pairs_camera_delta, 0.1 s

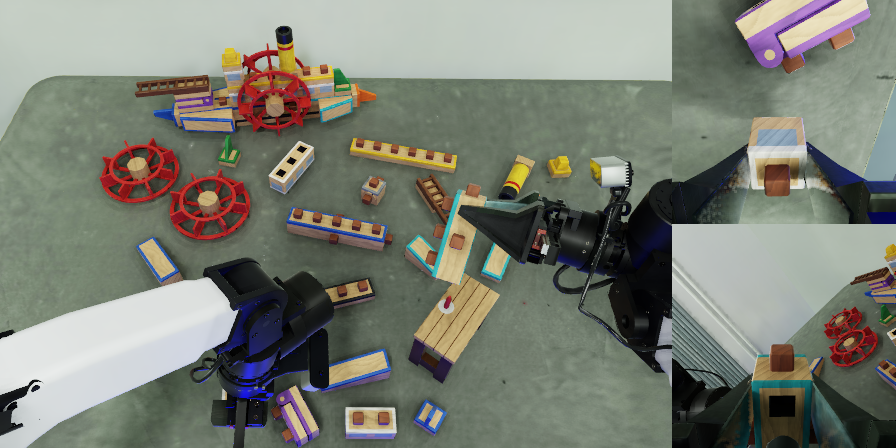R 143 -15 557, -93 -29 23, 30 -22 93, 31. L -122 212 645, -22 57 79, 3 82 -58, 31. Camera 708, 0 -58 -81

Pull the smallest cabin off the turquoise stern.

R: grip=-31 | L: position x=-6 y=+5 z=+4 rotation rx=-0.3 ry=-0.9 rz=+2.5 grip=-31
